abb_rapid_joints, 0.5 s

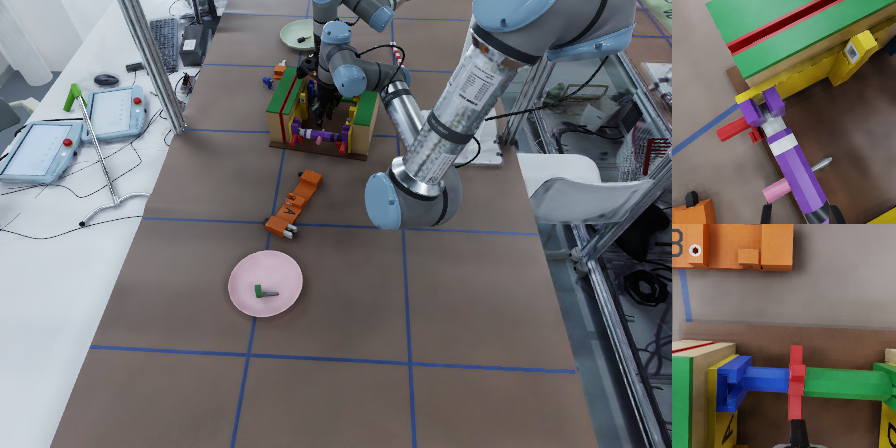R joints 37 -51 100 -101 114 -200, 462 -125 143, 0 0 -100, -99 16 0, 0. L joints -33 -131 -100 -89 -106 -32, 460 80 141, 14 -8 -99, -60 -80 -2, 46. Camera 377 1112 1026, 3 -58 -82, -100 -4 0
T_ROB_R: MoveAbsJ [36.8,-50.8,100.0,-101.0,114.3,-199.8], vmax, fine, tool0;
T_ROB_R: g_MoveTo 0.5;
T_ROB_L: MoveAbsJ [-32.7,-130.9,-99.5,-89.2,-106.5,-31.7], vmax, fine, tool0;
T_ROB_L: g_MoveTo 45.8;

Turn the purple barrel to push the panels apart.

T_ROB_R: MoveAbsJ [36.9,-50.8,100.0,-101.0,114.3,-199.8], vmax, fine, tool0;
T_ROB_R: g_MoveTo 0.4;
T_ROB_L: MoveAbsJ [-31.3,-136.9,-96.2,-78.6,-105.4,-42.2], vmax, fine, tool0;
T_ROB_L: g_MoveTo 46.2;
